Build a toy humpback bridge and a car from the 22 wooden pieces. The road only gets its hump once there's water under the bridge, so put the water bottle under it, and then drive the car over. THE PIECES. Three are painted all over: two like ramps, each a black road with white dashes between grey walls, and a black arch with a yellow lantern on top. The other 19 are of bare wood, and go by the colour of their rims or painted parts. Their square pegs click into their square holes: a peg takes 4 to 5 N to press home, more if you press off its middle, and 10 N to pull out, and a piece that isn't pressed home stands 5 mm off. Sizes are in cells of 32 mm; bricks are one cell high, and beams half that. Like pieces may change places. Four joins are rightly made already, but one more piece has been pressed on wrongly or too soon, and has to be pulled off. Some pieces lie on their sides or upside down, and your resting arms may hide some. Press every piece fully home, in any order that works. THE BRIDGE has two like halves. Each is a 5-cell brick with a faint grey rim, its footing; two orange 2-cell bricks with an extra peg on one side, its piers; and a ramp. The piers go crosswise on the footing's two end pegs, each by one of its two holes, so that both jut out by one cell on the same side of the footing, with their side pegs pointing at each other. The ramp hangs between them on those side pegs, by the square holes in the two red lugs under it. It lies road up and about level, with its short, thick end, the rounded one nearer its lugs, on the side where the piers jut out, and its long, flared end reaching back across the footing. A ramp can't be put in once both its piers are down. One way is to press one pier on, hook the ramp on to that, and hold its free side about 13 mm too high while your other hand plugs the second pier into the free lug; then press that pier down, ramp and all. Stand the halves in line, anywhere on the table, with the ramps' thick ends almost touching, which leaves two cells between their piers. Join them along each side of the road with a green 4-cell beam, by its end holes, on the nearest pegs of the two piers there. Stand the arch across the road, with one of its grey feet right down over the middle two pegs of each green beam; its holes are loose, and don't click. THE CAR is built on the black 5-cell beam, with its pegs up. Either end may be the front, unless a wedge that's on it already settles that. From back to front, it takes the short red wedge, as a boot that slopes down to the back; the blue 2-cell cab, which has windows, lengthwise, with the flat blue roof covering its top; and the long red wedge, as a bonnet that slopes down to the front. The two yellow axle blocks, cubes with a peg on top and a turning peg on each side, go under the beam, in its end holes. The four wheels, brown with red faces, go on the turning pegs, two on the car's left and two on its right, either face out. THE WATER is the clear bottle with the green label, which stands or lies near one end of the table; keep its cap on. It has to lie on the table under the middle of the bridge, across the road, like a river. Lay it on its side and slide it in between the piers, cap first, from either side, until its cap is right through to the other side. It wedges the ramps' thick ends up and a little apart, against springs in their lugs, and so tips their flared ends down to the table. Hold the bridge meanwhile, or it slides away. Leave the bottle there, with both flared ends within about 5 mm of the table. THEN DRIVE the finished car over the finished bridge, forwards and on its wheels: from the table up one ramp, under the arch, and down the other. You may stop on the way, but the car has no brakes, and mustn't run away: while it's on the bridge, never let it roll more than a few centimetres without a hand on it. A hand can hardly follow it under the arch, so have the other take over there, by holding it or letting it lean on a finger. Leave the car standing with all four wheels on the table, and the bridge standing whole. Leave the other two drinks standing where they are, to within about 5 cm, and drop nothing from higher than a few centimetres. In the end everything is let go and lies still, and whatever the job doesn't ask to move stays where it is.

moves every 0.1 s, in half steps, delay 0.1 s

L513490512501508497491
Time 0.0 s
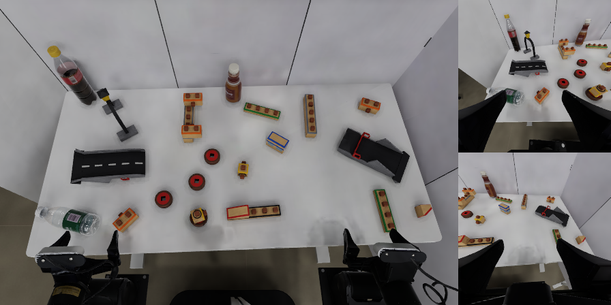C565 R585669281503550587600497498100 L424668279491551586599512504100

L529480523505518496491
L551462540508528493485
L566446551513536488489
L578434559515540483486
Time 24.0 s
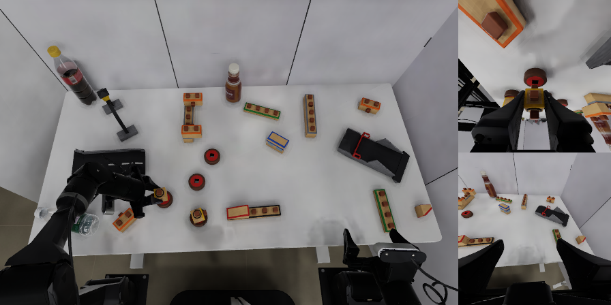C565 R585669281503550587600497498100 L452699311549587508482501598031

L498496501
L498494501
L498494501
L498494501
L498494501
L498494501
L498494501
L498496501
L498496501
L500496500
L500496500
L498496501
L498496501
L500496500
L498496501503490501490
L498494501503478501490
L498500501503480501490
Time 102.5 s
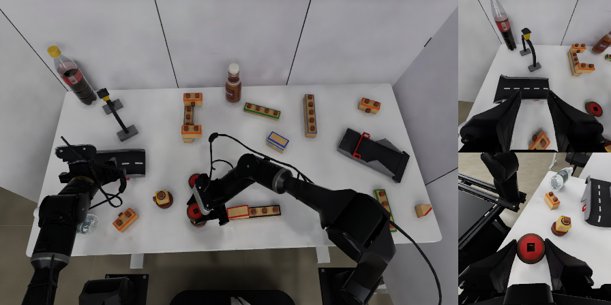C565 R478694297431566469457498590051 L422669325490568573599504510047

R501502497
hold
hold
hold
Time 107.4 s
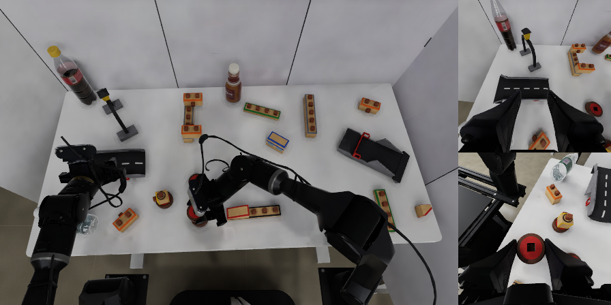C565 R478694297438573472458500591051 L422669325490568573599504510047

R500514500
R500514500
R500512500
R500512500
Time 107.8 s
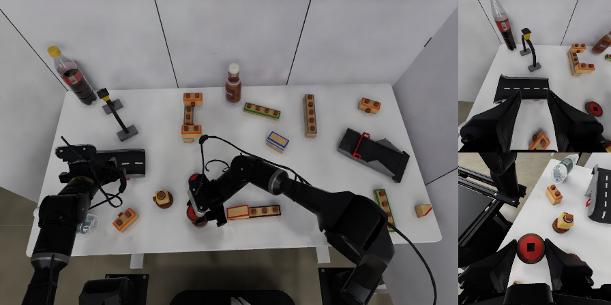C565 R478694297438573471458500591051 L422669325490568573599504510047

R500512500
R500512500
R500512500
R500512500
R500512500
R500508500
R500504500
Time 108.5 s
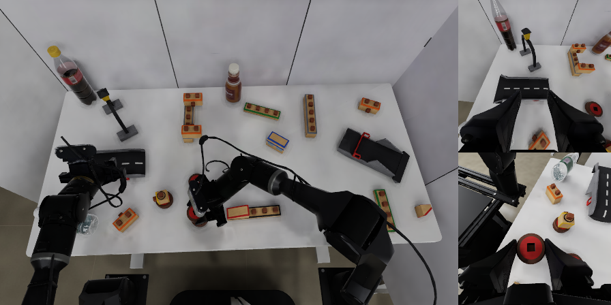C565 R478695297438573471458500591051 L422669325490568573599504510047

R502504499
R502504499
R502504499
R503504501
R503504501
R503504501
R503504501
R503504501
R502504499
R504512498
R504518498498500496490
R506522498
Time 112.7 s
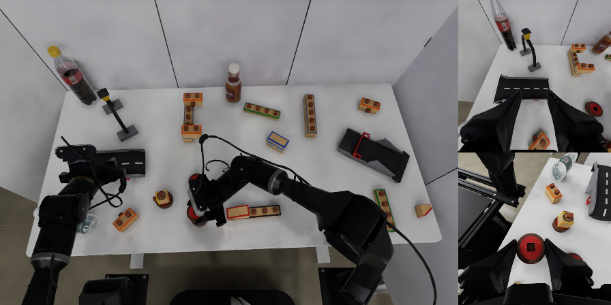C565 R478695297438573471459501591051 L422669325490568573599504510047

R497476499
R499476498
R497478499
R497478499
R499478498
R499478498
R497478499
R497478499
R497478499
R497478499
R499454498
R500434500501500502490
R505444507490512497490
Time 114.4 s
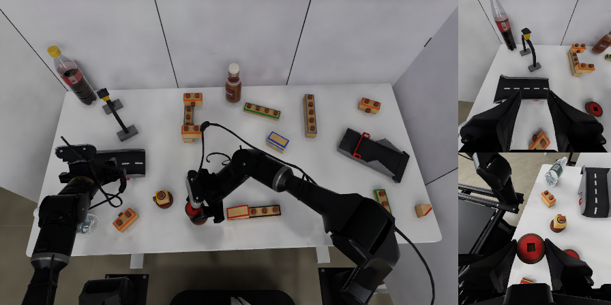C565 R479686298437573472470511595051 L422669325490568573599504510047

R515486526470540491490
R515488526470540491490
R515488526470538491490
R515488526468538491490
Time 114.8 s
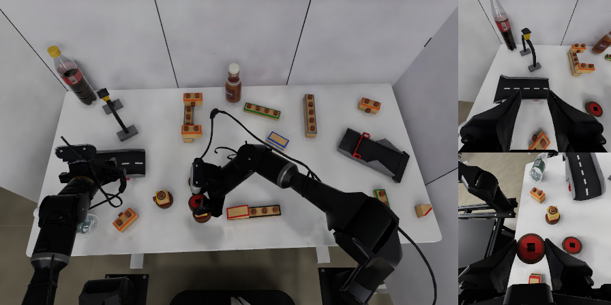C565 R481685302436572474492528596051 L422669325490568573599504510047

R515486526468540491490
R515484526468540491490
R514482524469540493490
R514482524469540493490
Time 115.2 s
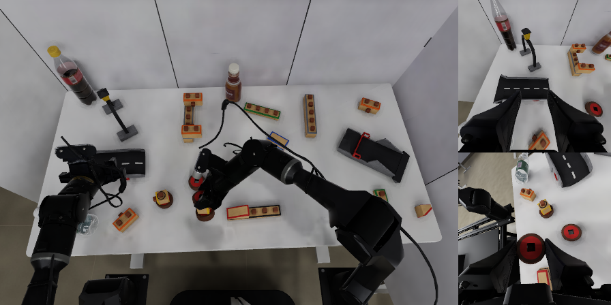C565 R483684305436572475515544589051 L422669325490568573599504510047

R514484524469540493490
R514484524469540493490
R514484524467540494490
R514484524468538496490
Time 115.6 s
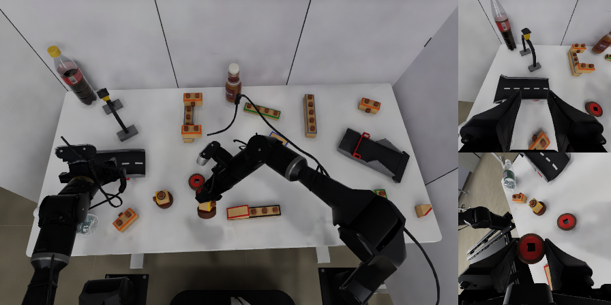C565 R485683308435572477536556575051 L422669325490568573599504510047

R514482524468538496490
R514482524468540496490
R514482524468540496490
R516482524468540496490
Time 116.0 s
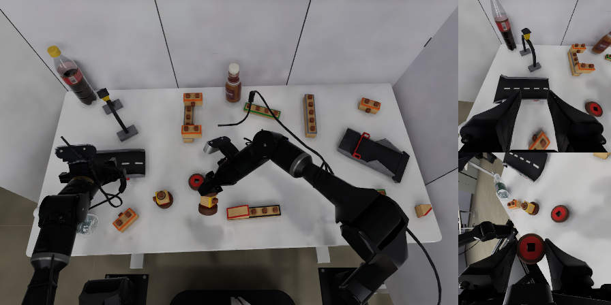C565 R488682311434572479553565554051 L422669325490568573599504510047

R516482524468540496490
R515482522468540496490
R515484522466538496490
R515492522466538496490
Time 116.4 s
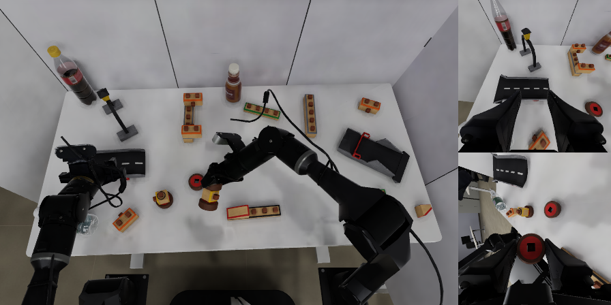C565 R490681314433571481565570530051 L422669325490568573599504510047

R514498524466540496490
R514506524466540496490
R514514524466540496490
R516522524466540496490
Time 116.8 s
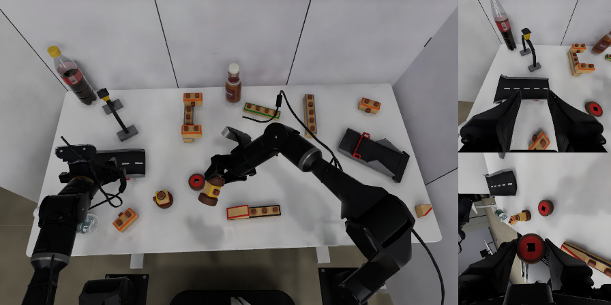C565 R493681317431570482571570503051 L422669325490568573599504510047

R518526523464540495490
R517528526464542495490
R517530526464542495490
R517532526464542495490
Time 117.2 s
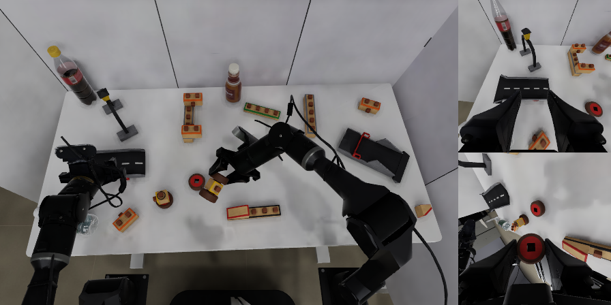C565 R495683319430569484571566476051 L422669325490568573599504510047

R519532525464540495490
R521532524464540495490
R520532522464542495490
R520532522464542497490
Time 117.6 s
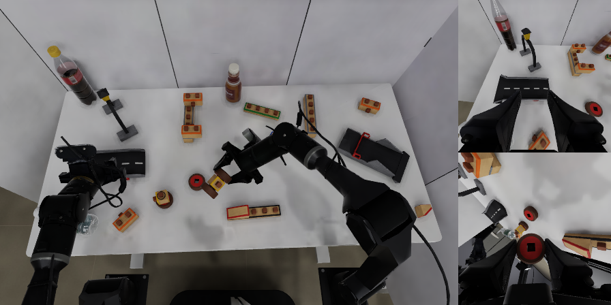C565 R498687322429569485566557451051 L422669325490568573599504510047

R520534522462542498490
R522534521462542498490
R522532521462542496490
R524532521464542495490
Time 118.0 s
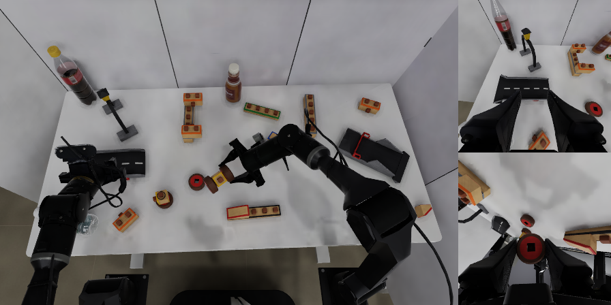C565 R500691325428568488553545428051 L422669325490568573599504510047

R523532519464540495490
R523532519462542498490
R525534518462542498490
R525534518462542498490
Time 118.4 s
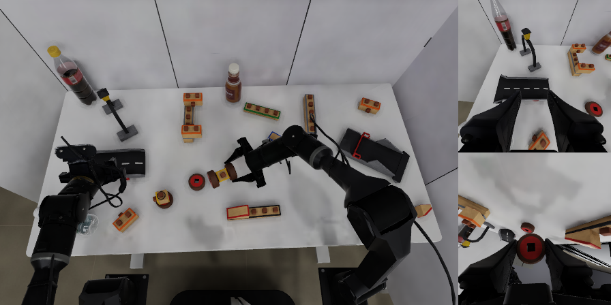C565 R504694327427568491538529412051 L422669325490568573599504510047

R525534518462542498490
R526532517462542498490
R526532515462540498490
R525532514467538498490
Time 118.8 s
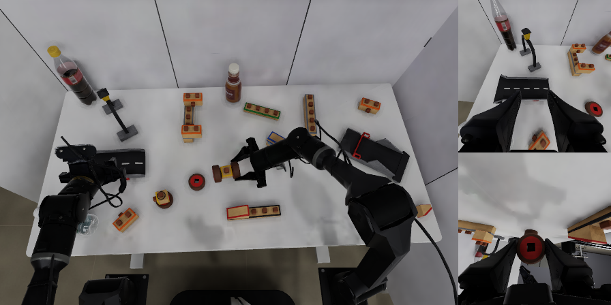C565 R507698329427568494519511402051 L422669325490568573599504510047

R522532512469534498490
R516532508478524498490
R510530504487514499490
R506530504494508500490
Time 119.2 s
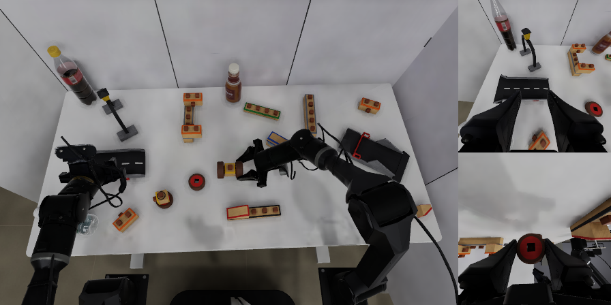C565 R509701331427568495504498400051 L422669325490568573599504510047

R505528502496506500490
R505528502
R507528501
R505524502
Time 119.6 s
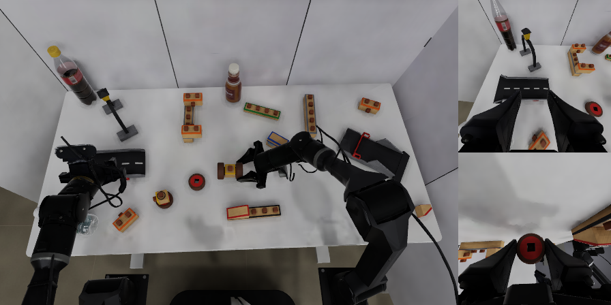C565 R509704331427568496502496400051 L422669325490568573599504510047

R505518502
R505512502
R507510501
R507510501
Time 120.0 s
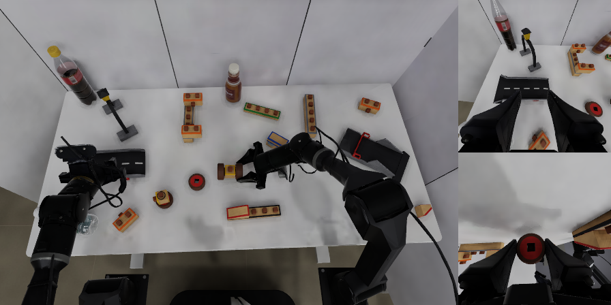C565 R509705331427568496502496400051 L422669325490568573599504510047

R507510501
R505510502
R504510500
R504510500
R504510500
R504508500
R504508500
R504508500
R504508500
R504508500
R503506501
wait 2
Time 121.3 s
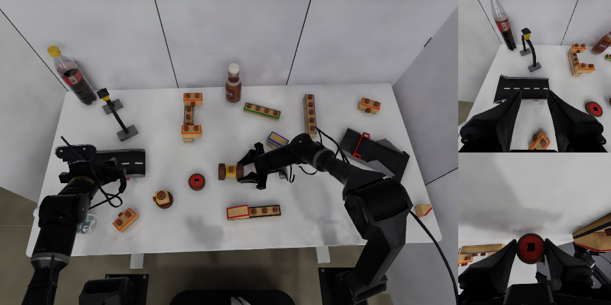C565 R510706331427568496501495400051 L422669325490568573599504510047

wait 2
R502506499
R502510499
R502514499
R502514499
R503510501
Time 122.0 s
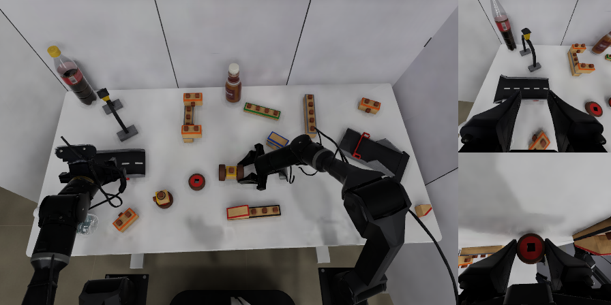C565 R510708331427568496501495400051 L422669325490568573599504510047

R501506502
R500504500500498500517
R502504499500498500517
R502504499500500500512
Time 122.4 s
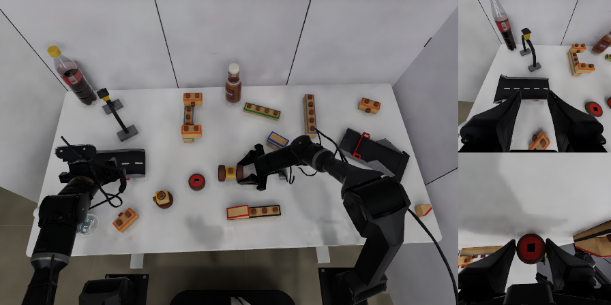C565 R510708331426568496501495400061 L422669325490568573599504510047

hold
hold
hold
hold
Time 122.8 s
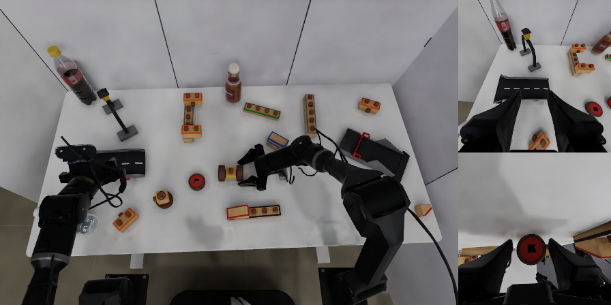C565 R510709331426567496501495400067 L422669325490568573599504510047

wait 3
R513476501 L507504501494496491506
R528454499 L513508505491492482506
R544440502507494497500 L523516508486486471509
R552438500514490492500 L530524509481482464506
R557452503527484487500 L536528509479480459508
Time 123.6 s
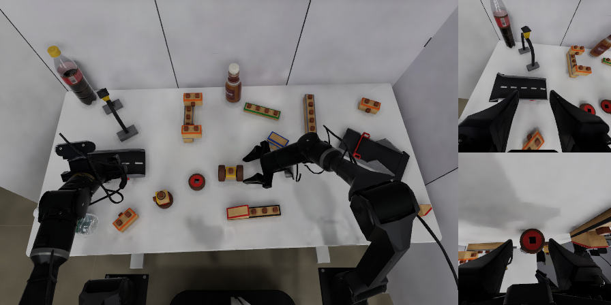C565 R515703332427568498501497400067 L423669326493571570599496514056

R559462506534482484500 L541528509477478460506
R559472508539480480500 L544526508474478459509
R561480506540480477500 L545526505473478459506
R562484505541480474500 L545526505473476459508
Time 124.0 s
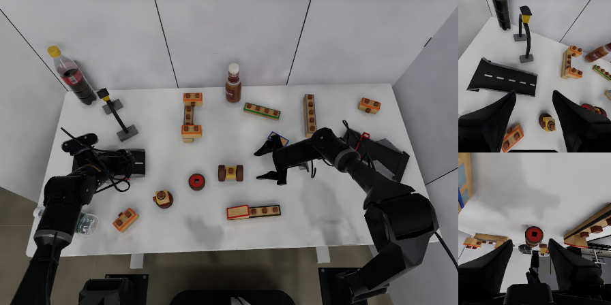C565 R524698333432574504509514401067 L430672328501579562594478526066

R563484507541480474500 L549528504472476462506
R566482508541478474500 L550526501470476463500
R566480508541478473500 L550526501470476463500
R566480508541478473500 L551524499468476463500
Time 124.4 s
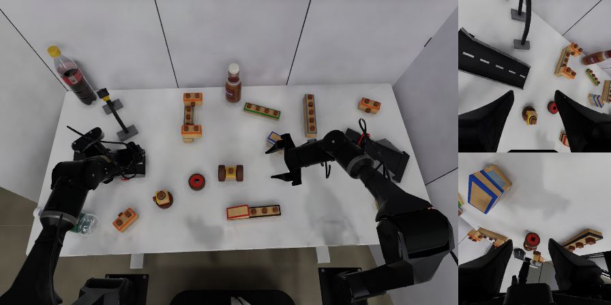C565 R534695333441580513523532408067 L437675330510585551583464542073

R566480508540480471500 L555524497467476466500
R566478508539480469500 L556528494465476467500
R565478506539478469500 L556534494463476468500
R565476506538478467500 L555538493464476469500
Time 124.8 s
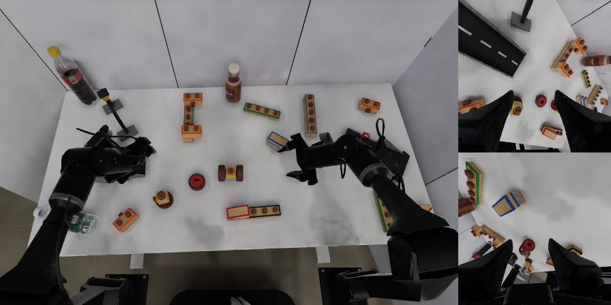C565 R544693334450583524538546420067 L445679330520590539570459559073

R567476505538478465500 L557542492462476470500
R567474505536480466500 L558544489461476473500
R566472503535480464500 L557544487461476473500
R564472504534478462500 L559542485460474475500
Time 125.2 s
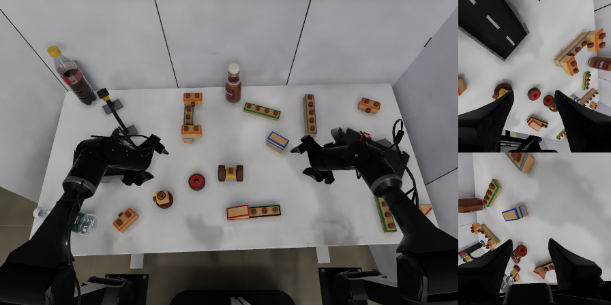C565 R555689334461585534555552434067 L454685330530592526554462575073

R564470502534478462500 L559542485460474475500
R565470501534478460500 L558540483459474478500
R565468500534480460500 L557538481457476479500
R563466500531480459500 L556536479456476481500
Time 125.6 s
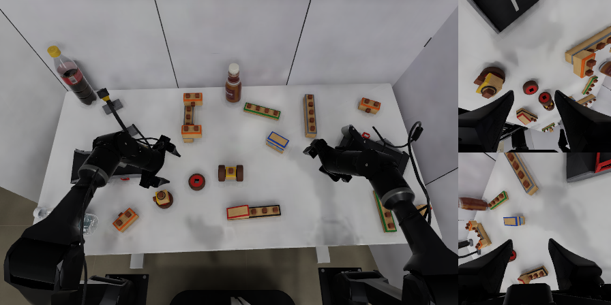C565 R564686334472585545571550450067 L463691329538592513538472588073

R562464498530480457500 L556536477456476481500
R561462497529480456500 L551532477459478484500
R561462497529480456500 L547528479462480487500
R561462495527482455500 L539522480468484491500
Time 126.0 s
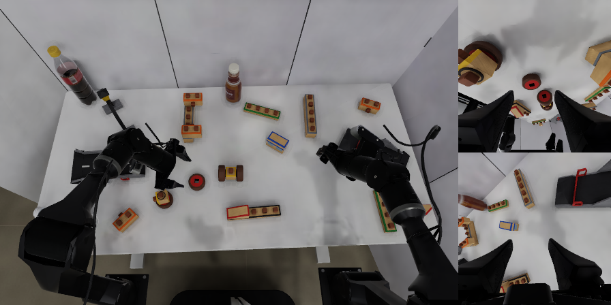C565 R574681333484582555585540465067 L471696327545589500524488596073

R558460494527482455500 L531518481473486492500
R553462493523484456500 L520512485481492495500
R547464494521486461500 L512506487488496496500
R539468495517488467500 L508504488490500497500
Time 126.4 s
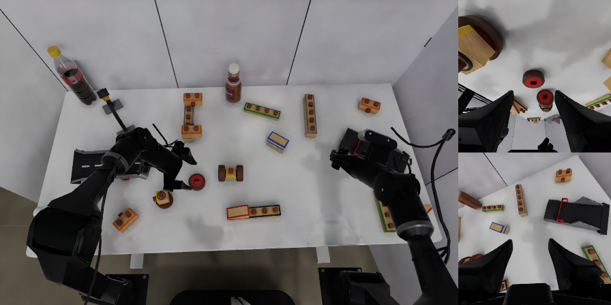C565 R583677331496577563595523478067 L475699326548588494516497599073

R533470495515490472500 L506504489492500497500
R527474498512492476500 L506502489492500497500
R523476499512492478500 L504504490493500499500
R521478498511494480500 L504504490493502499500
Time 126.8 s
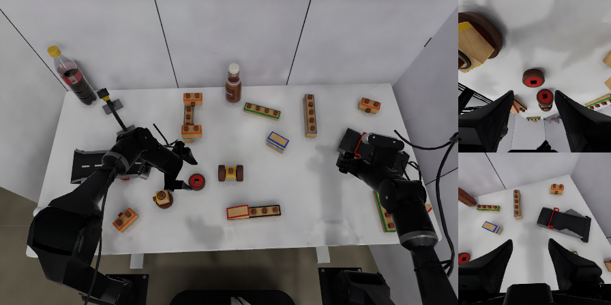C565 R587674330502574567598512484067 L475699326548587494516498599073

R519478499511494480500 L504504490493502499500
R519476499510494481500 L504504490493502499500
R517478500510494483500 L504504488493502499500
R513482501508496488500 L504504488493502499500
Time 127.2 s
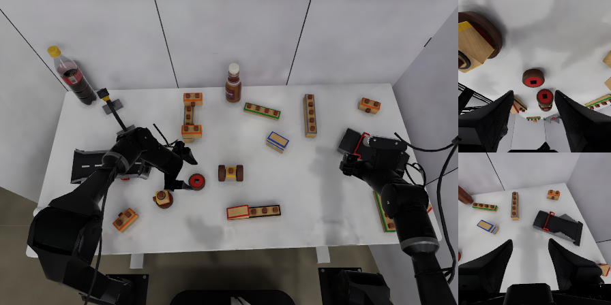C565 R590673329506572570599504487067 L475699326548587494516498599073

R508484503507498491500 L503502490493500499500
R506486504506498493500 L503502492
R504486505507500495500 L503502492
R502486504505500496500 L503502492
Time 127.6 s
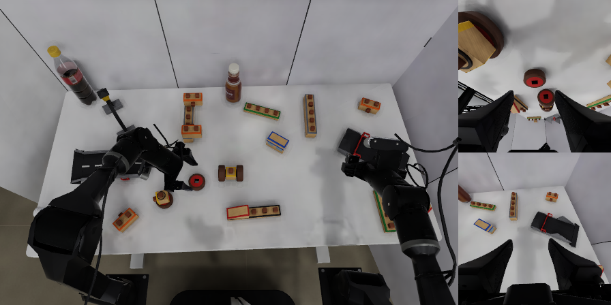C565 R591672329507571570599501488067 L475699325548587493516499599073

R502486504506500498500 L502502495
R502486504506500498500 L504502494
R502486504506498498500 L503502492
R500486504506498498500 L503502492
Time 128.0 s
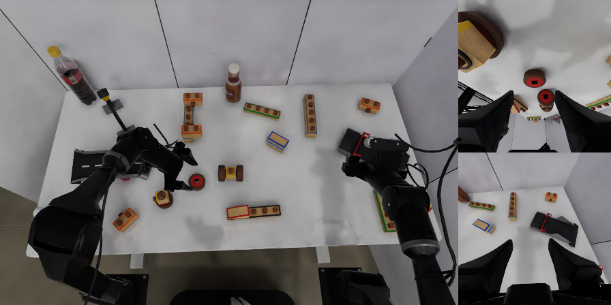C565 R591672329508571570599501488067 L475699325548587493516499599073

R500486504506498498500 L501502493
R500486504 L501502493
R500486504 L503502492
R500486504 L503502492
R500486504 L511518495496492500500
R502488504 L516530498496488500500
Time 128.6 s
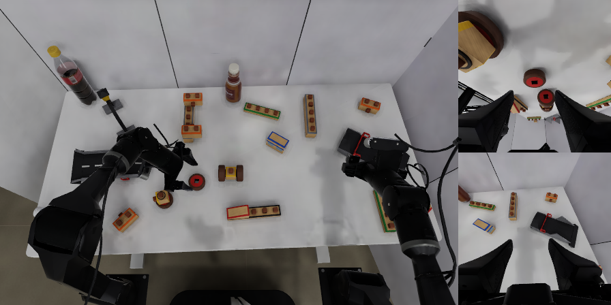C565 R591672329508570570599500489067 L475699325548587493516499599073

R500490504 L518536497496486502500
R502492504 L514538497498490501500
R501494502 L511536495497494499500
R501494502 L509532494
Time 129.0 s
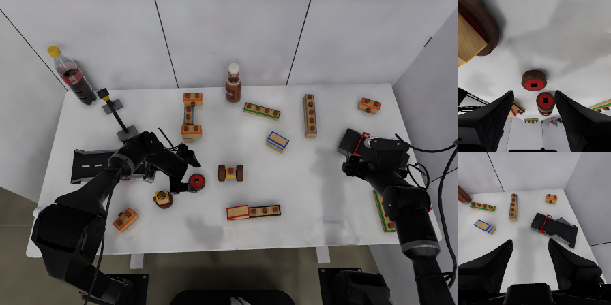C565 R591671329508570571599500489067 L478703325548587495512499599073

R501494502 L507524495
R501494502 L506522493
R501494502 L506522493
R501494502 L506524493
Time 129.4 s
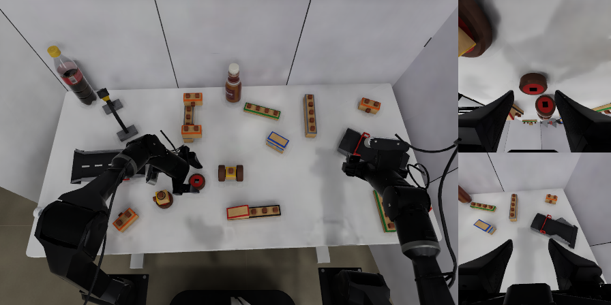C565 R591671329508570571599500489067 L479706325549587495510500599073

R501494502 L507526491
R501496502 L505522491
R501496502 L503518492
R501496502 L501514493
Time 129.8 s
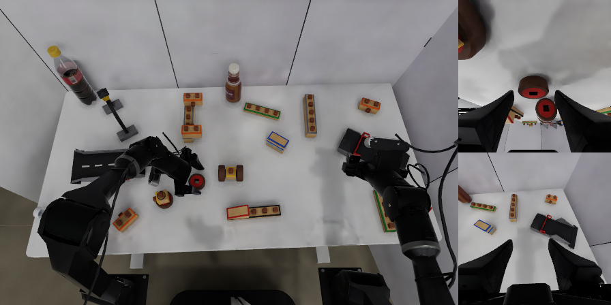C565 R591671329508569572599500489067 L480708325549587495510500599073

R501496502 L500510494
R501496502 L499510492
R501496502 L501510491
R501496502 L499510492
L499510492
L499510492
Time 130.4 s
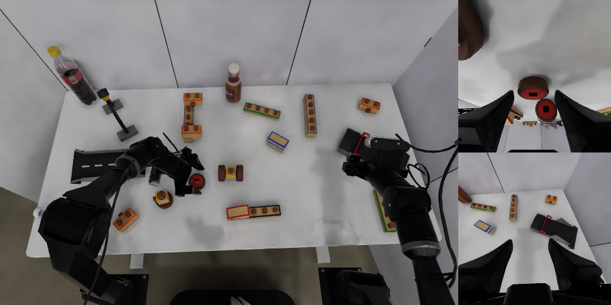C565 R591671329508569572599500489067 L480708325549587495510500599073

L499510492
L500508494
L500506496
L501504497
